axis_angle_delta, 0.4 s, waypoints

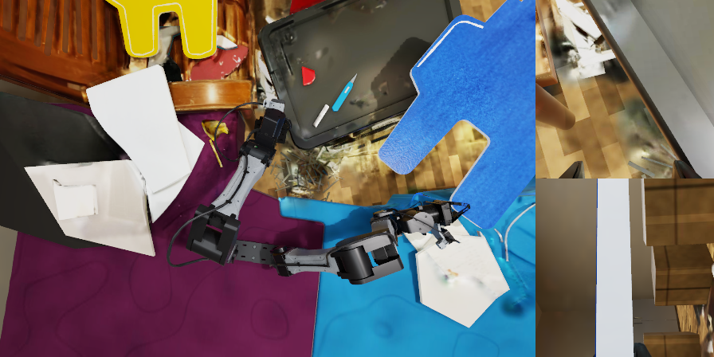R 243 -623 140, 33 -94 4, 6 -3 -100, 10. L 459 -21 91, 63 -5 -78, -7 -100 1, 37. Camera 217 -74 951, 5 6 -100, 12 -99 -5

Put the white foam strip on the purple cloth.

right position: 0.0 0.0 0.0; gripper: 0.0
left position: 4.0 -14.6 -5.0; rotation: 0.05 -0.01 -1.00 19.7; gripper: 3.7
